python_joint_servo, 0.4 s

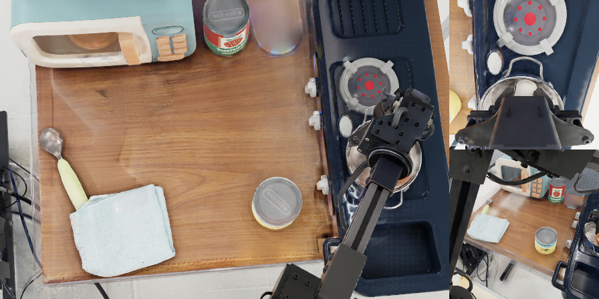R joints -32 31 -9 0 65 -39, 341 -215 75, 2 -1 -100, 11 -99 1, 24. Camera 151 2 992, 20 -1 -98, -6 -100 0
arm.servo_j([-0.557, 0.533, -0.150, -0.008, 1.142, -0.688])
arm.gripper.move(0.024)

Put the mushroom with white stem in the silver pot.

arm.servo_j([-0.553, 0.541, -0.144, -0.011, 1.138, -0.700])
arm.gripper.move(0.035)
